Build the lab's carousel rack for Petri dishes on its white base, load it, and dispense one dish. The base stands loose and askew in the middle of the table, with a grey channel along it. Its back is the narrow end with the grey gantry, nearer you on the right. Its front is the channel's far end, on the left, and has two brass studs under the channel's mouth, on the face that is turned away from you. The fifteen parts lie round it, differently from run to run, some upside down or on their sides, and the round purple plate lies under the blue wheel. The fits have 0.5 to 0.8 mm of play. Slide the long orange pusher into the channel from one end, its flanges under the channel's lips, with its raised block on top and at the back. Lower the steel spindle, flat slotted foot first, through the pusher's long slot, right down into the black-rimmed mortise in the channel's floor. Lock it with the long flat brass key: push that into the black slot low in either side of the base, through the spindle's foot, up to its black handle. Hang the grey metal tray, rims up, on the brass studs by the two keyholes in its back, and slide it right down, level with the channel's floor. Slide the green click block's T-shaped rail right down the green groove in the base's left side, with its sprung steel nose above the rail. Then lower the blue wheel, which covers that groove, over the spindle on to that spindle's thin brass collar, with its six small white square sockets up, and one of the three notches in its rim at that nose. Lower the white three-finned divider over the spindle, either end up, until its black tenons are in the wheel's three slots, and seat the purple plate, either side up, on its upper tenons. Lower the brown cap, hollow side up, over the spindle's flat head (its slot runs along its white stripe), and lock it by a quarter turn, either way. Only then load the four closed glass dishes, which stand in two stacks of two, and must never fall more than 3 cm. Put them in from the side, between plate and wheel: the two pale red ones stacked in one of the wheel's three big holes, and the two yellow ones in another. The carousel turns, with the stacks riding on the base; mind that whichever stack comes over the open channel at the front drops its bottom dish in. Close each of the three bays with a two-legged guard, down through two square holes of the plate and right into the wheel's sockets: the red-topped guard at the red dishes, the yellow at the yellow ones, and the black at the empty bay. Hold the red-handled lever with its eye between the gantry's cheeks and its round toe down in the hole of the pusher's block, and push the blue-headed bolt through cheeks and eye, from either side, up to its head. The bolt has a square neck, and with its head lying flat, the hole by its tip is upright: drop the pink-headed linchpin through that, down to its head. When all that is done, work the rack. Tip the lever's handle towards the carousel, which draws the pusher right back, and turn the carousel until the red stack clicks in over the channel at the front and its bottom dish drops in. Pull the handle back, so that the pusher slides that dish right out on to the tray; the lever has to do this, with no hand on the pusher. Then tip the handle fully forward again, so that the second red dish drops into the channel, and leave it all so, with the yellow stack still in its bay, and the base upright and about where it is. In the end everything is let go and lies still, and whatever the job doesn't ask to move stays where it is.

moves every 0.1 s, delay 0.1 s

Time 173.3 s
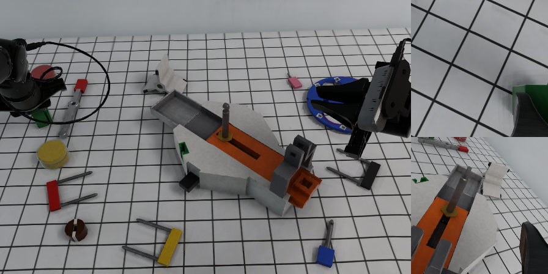C550 R537597352420528553541460582015 L408631381477586545589501545022

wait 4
L501490499
L502480498
L514470490
L525461485
L534464480501501500490
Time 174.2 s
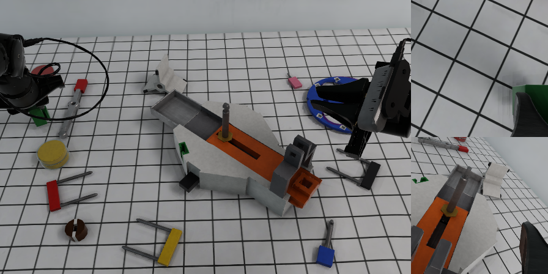C550 R537597352420528553541460582015 L410625378477586545589500545022

L538474476501502500490
L535482474
L533487473501501500490
L533487474
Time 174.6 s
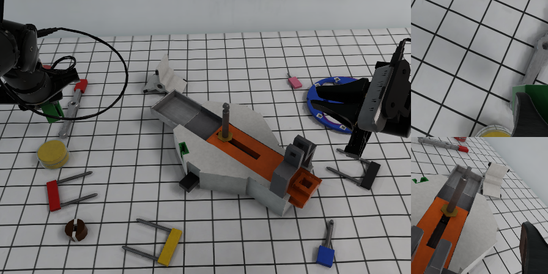C550 R537597352420528553541460582015 L423618370479586545590500543022

L533487475502501500490
L534488476502502500490
L535489476502502500490
L535490476
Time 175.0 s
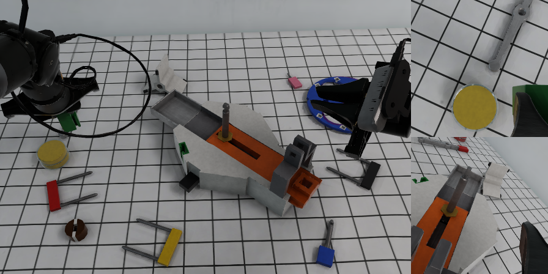C550 R537597352420528553541460582015 L434615362480586546591499542022

L537491479502502500490
L539491481
L538492482500502501490
L539493485
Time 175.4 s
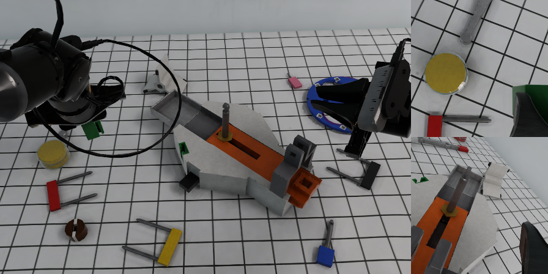C550 R537597352420528553541460582015 L446613357482585549592497539022

L540493489499501501490
L540493491
L542493495500501501490
L542495496
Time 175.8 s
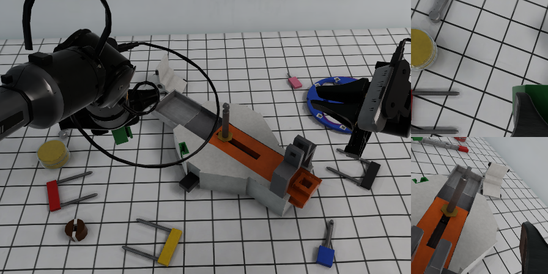C550 R537597352420528553541460582015 L461611353483586549593497537022

L539497496
L526497497
L521500498499500502490
L518502499
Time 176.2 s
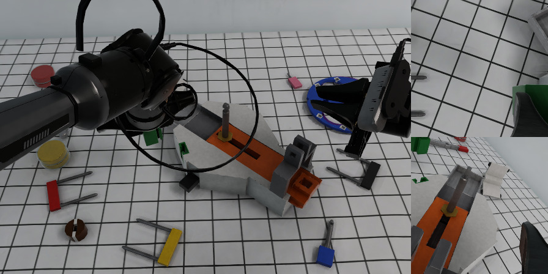C550 R537597352420528553541460582015 L472611352483586548593498536022

L518503498
L516502498
L513501499
L509502500
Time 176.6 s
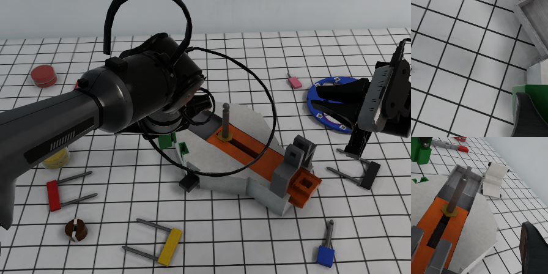C550 R537597352420528553541460582015 L478612351483586548594499535022

L506504500
L505505500
L505505500
L505506501
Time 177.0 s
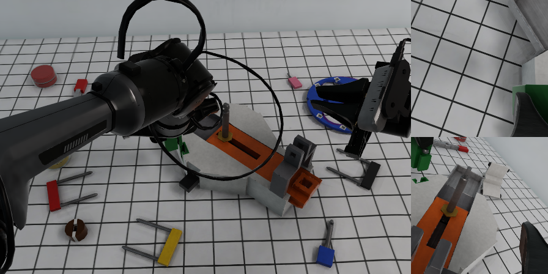C550 R537597352420528553541460582015 L480614351483586548593499536022

L504505501
L502503501
L502501501
hold
